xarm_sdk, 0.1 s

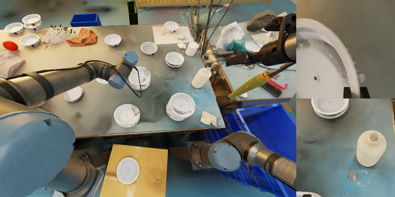R 372 -436 426, 48 3 -87, 3 -100 -2, 87. L 539 170 121, 24 45 -86, -46 -73 -51, 12. Camera 67 -12 766, 42 -7 -91, -7 -100 4
right.set_servo_cartesian([371.5, -435.5, 426.3, -178.7, -29.0, 0.9])
right.set_gripper_position(845)
left.set_servo_cartesian([539.2, 170.3, 120.6, -149.6, 1.8, -31.2])
left.set_gripper_position(120)

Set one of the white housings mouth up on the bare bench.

left.set_servo_cartesian([606.9, 249.2, 86.5, -146.3, -1.4, -19.0])
left.set_gripper_position(0)
